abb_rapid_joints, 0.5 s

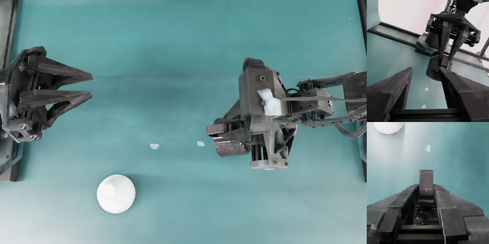R joints 2 -10 39 0 17 0, -10 -59 171, -1 69 -72, 100 1 0, 16. L joints 10 -33 78 3 -49 -21, 40 164 241, 13 -99 5, -94 -11 33, 29. Camera -139 5 690, 26 1 -97, 0 -100 -1
T_ROB_R: MoveAbsJ [1.7,-9.8,39.3,0.4,17.2,0.3], vmax, fine, tool0;
T_ROB_R: g_MoveTo 15.9;
T_ROB_L: MoveAbsJ [9.6,-32.9,78.0,3.5,-48.6,-21.3], vmax, fine, tool0;
T_ROB_L: g_MoveTo 29.3;

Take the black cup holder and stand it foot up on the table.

T_ROB_R: MoveAbsJ [5.2,5.8,18.8,0.4,56.6,-0.3], vmax, fine, tool0;
T_ROB_R: g_MoveTo 0.3;
T_ROB_L: MoveAbsJ [10.0,-32.5,78.2,3.8,-48.2,-21.5], vmax, fine, tool0;
T_ROB_L: g_MoveTo 30.3;
